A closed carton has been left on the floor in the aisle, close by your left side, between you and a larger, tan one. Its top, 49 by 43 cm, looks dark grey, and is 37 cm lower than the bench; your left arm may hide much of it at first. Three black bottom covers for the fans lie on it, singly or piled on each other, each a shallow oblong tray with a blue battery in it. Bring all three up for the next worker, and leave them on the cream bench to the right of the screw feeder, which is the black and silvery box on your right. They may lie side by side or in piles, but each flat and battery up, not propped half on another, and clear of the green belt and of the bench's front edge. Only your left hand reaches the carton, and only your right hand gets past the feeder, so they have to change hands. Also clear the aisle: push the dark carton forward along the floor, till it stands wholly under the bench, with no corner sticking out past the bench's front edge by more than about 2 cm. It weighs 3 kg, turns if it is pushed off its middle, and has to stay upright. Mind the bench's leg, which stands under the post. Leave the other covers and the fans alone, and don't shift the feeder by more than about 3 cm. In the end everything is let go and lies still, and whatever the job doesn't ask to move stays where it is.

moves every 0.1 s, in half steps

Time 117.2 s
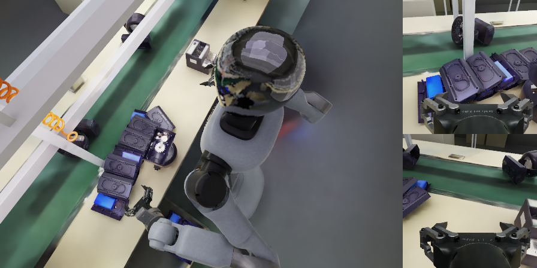C569 R499746430421557520521496598103e625704356 L421747273439560552564498577102e554695209

R493496495504498500500 L510510488499500498500
R486492489508496503500 L519518475496500497500
R473486478513490504500 L532532457495498494500e518442482
R470484472518490504500e520472517 L538538451495498494500e518430478
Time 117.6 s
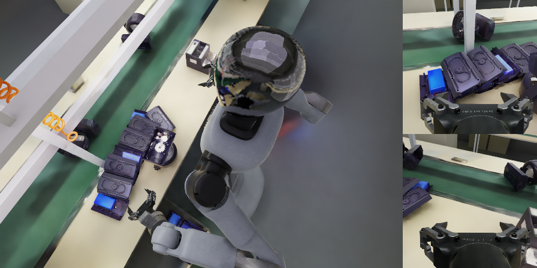C569 R495743428419554522518488598103e625703356 L426751267441562551564498577102e557689208

R467482470518488504500e521470523 L542544445494498492500
R477492473510490502500 L527528464496498493500
R476488479513492503500 L525530465495500494500
R469484475517490503500 L532536457495500494500e505454488
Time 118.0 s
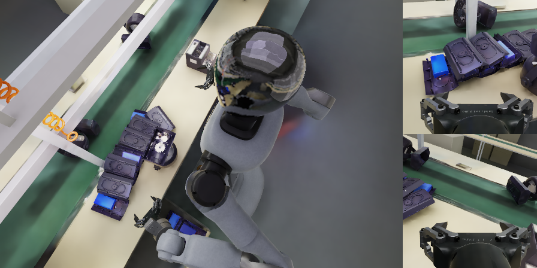C569 R490741424416550522512477597103e628700359 L432757259443566549564498577102e560681207

R465480466518488504500 L540544446494498492500e507448487
R476486479513492503500e505492515 L527532464495498494500
R475486477511490504500e505494518 L526532467495498494500
R471484474517488503500 L531540460495498494500
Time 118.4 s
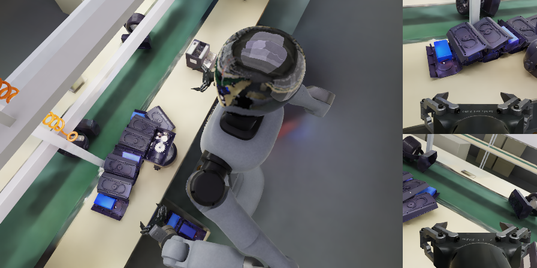C569 R484738420414546522506466594103e628699362 L438764251445570545563499578102e561674205

R467482470518488504500 L537550450494498492500
R475484477512492505500 L526534467496498493500e494474488
R475486477511492504500 L524536468496498493500e489476483
R469482473517490503500 L529544460494498492500
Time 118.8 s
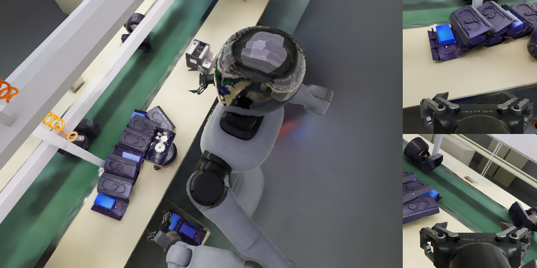C569 R479735416411541521501456590103e628700364 L443772244448574542562498578102e560670204

R462478470519488506500 L536554451493496490500
R475484477512492505500 L521536467495498494500
R478488478511492504500 L520538469495498494500
R470484472517490503500 L524548463494498492500
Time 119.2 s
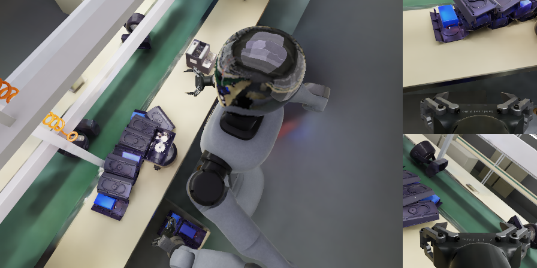C569 R474732411409537520497446584103e627701368 L449781237452579538561498579102e560670203

R465480466518490504500 L529556456495496489500e484500486
R475484477511494504500 L516536470496498493500e487498488
R477488476511492504500 L519540470495498494493
R470484472515492503500 L523552466494498492493
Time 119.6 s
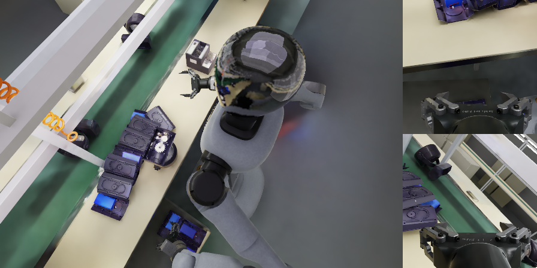C569 R468729407407533519493437577103e625704373 L453790230456583535560498580098e557671201

R467482465517490503500 L525560461495496489495
R477486476511492504500 L514540470495496494500
R478486475511494504500 L515542472494496492495
R472488472515494503500 L518554469495496489495
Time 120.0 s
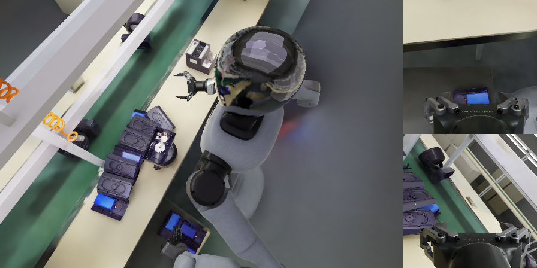C569 R463726402406529517491429570103e623707377 L457800224460587531557497582093e555674200

R468482463515490503500 L519562463493496490500
R478488475510494502500 L513542473495498494500
R478488475510494502495 L512544476495496491500
R473486469514494502495 L514556470493496490500
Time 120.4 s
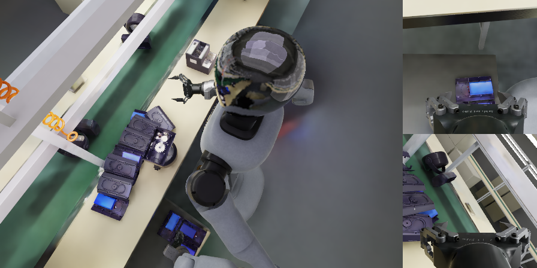C569 R458724396405526516489422562101e619710382 L460810219465590526555497583091e551678199

R468484464517492503500 L517566467492496488500
R479488472511494504500 L514544475495496491500
R480492474510494502493 L510542475495496494492
R474492471514494502493e470530495 L514558470493496490492
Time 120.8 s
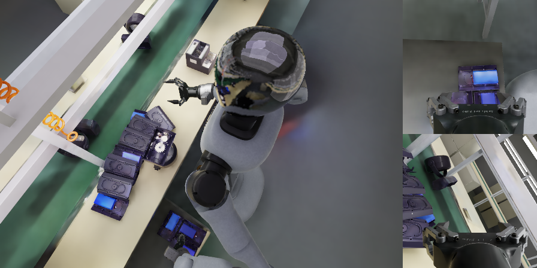C569 R453721391404523514488416553095e614715385 L462820213470593521553497585087e548684198

R470486463515492503494e465536489 L515566468492496488495
R480492474507496501500 L510544475494496492500
R480490474509496500493 L514544475495496491500
R475488468513496503493 L514556470495496489500
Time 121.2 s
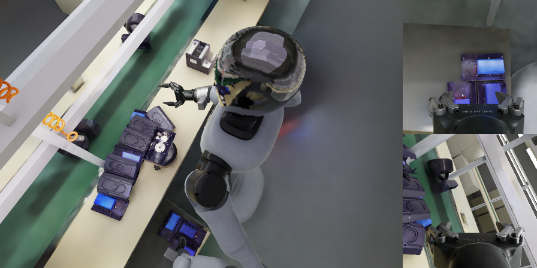C569 R448719385403521513487411545089e608720384 L465831208476596517551498586084e543690198

R471486461513494504495e466534477 L517566467492496488500
R479494472510496502500e477526464 L513546478494498492500
R480492474507498501493 L514544475494496492492
R477490467512496501493 L515556468493496490492
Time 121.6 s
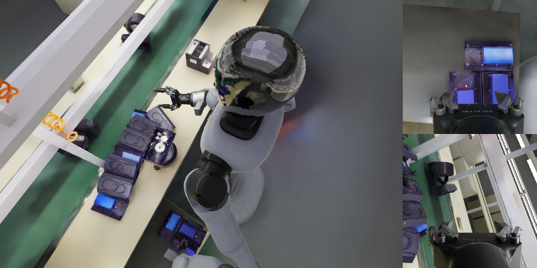C569 R444717379403519512487408536083e603726380 L468841203482598512549498587079e538697199

R473488460513494503495 L516566465493496490494
R480494474508496503500e478520466 L511544474495496491500
R484496477507498501493e482518455 L513538478496496493500
R486498480506500499493 L510540479495496494500
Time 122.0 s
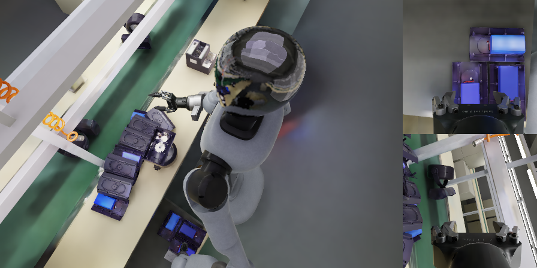C569 R440715374402517511487405528077e598730376 L470851198487599508546499589076e532703201

R485496474507498501495 L512540480495498491500
R486494482505498502500 L509532482496498493500
R489498483504498500500 L507524483496498496500
R492496488e487508484 L510520488
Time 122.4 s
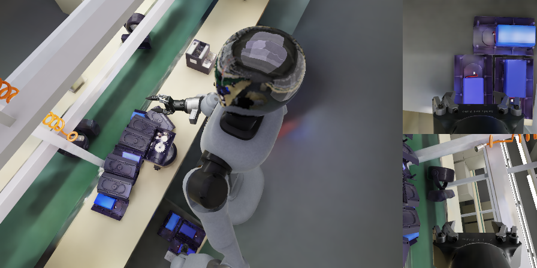C569 R437714370402516511487404524074e595732375 L471857195491599505545499589076e528707203

R492498488e492506484 L506518490498498496500
R495500491502500499500 L505514493
R496500493 L503510496499500498495
R495498494503500501500 L504510494499500498495
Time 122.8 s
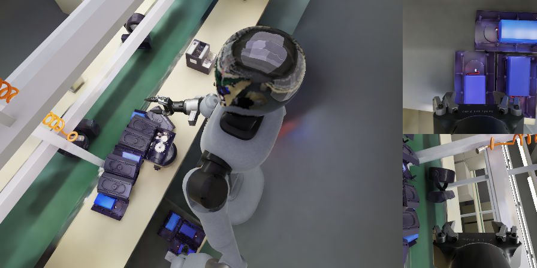C569 R437714369402516511487403522074e593733373 L472860194493600504544499590073e527709204

R495498494 L502510495
R495500494 L502510495499498498500
R496498496501498502500 L503508496
L502504499
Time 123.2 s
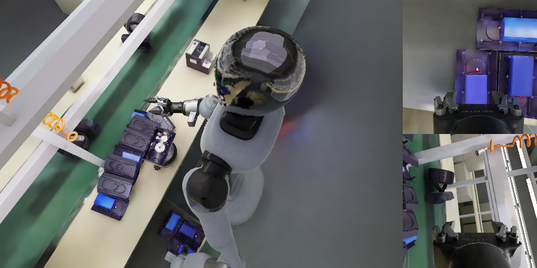C569 R436714368402515511488403521074e592733373 L472861193494600504544499590071e525710204

hold
Le493496495
Le493496495
hold
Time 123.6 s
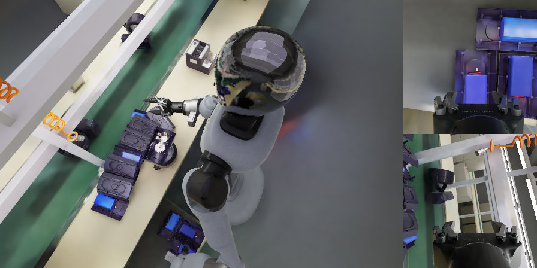C569 R436714368402515511488403521074e592733373 L472861193494600504544499590071e525710204

hold
hold
hold
hold
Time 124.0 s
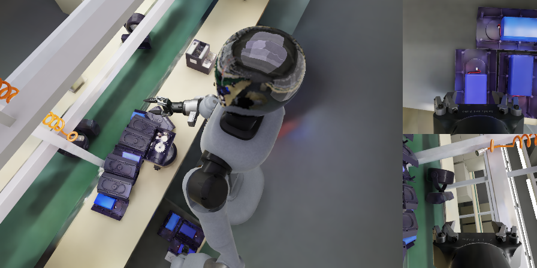C569 R436714368402515511488403521074e592733374 L473861193494600504544499590071e524710204

hold
hold
L496530504500502500500
L495560512
L495572516499502498500
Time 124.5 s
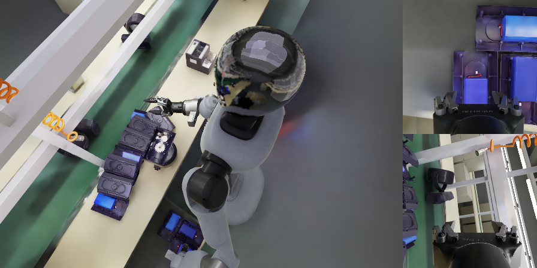C569 R436714368402515511488403521074e592733374 L471869195493600504545499589071e520715207

L504550507
L504540500
L505544497
L504530503502500499469
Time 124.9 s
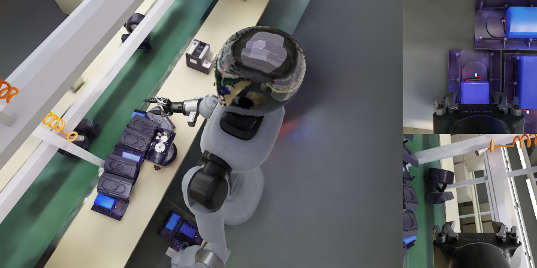C569 R436714368402515511488403521074e592733374 L471878196494600504546500589066e514722213

L506510499500500500469
L505500497500500500478
L502500499500500500487
L500500500500500500486
L501500502500500500486
L501492502
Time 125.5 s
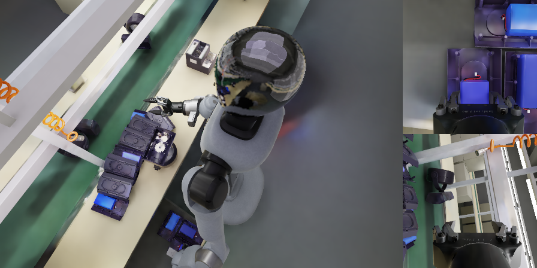C569 R436714368402515511488403521074e592733374 L472878195494600504546500589054e514721212

L500484500
L494444505504498503490
L486406512505498506490
L478388527513498513490
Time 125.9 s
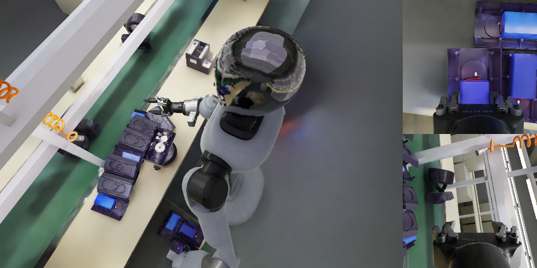C569 R436714368402515511488403521074e592733374 L473865195492599506543498590054e524712206

L469386549522498520490
L470386551523496524490
L473388549523496524490
L475388548522496522490
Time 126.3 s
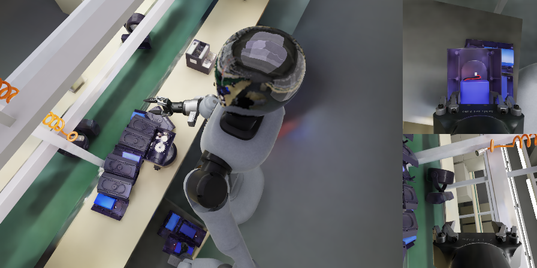C569 R436714368402515511488403521074e592733374 L469842204476595521541490591054e538697200

L474386547522496522490
L475386548524496521490
L476386546524494521490
L474388547522494522490e556456518
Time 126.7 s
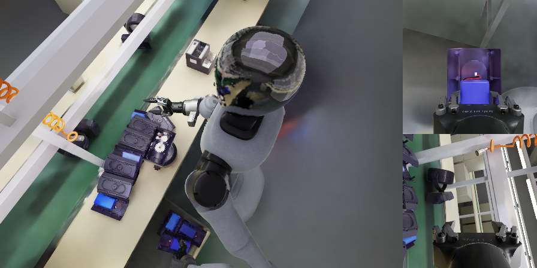C569 R436714368402515511488403521074e592733374 L465820213462585535539481590054e550686201

L475390548523494520490
L471390553524494517490
L469390554523494515490
L470392560524494512490
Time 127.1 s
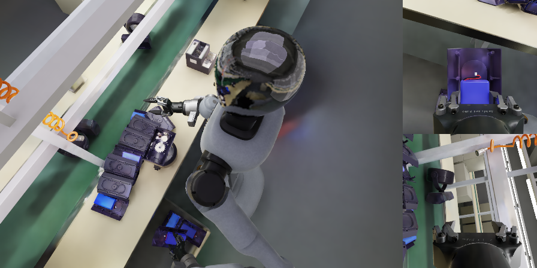C569 R436714368402515511488403521074e592733374 L460798223451574546536469588054e559678205

L470394560525496510490
L466394562527496509490
L467396564526494507490
L467400568527494504490e507466496
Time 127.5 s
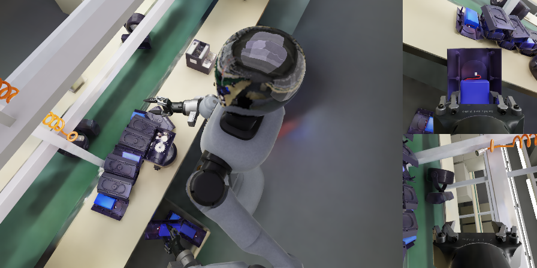C569 R436714368402515511488403521074e592733374 L454777235445562557533454582054e563673207

L465400572528496502490e499466489
L465404572529496499490
L464404574530496498490
L464406579531496495490
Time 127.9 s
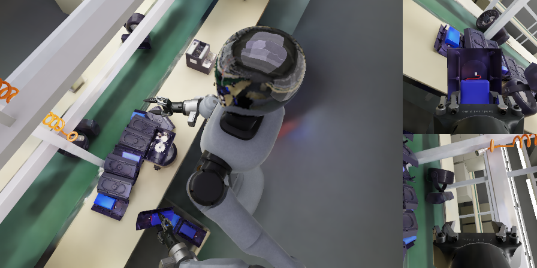C569 R436714368402515511488403521074e592733374 L447759249444550566528437572054e563669205

L462408580530496494490e485484483
L458410582529498492490e472482472
L462414584530500489490
L461416587532500488490
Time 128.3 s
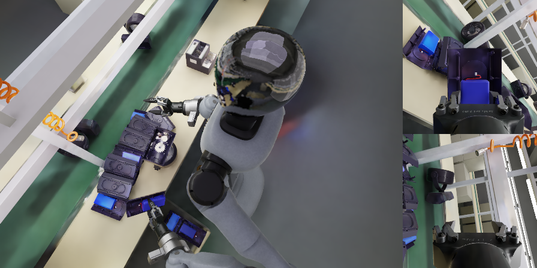C569 R436714368402515511488403521074e592733374 L439742264445539574519420557054e558667201

L458416589534498487490e454494463
L458416589534498487490e441484454
L467426589531500486490
L470434582526500489490
